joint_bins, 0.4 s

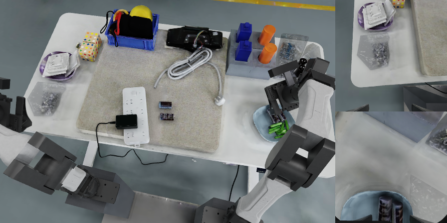R joints -15 115 99 -58 -14 -48, 411 -349 60, 32 16 -93, 56 -82 5, 65. L joints 75 80 83 -85 33 72, 115 467 173, 56 -1 -83, 1 -100 1, 73. Camera -59 -45 873, 41 10 -91, 23 -97 0

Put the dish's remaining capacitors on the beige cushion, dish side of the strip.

125 126 124 129 129 127 226 128 128 128 128 128 128 253
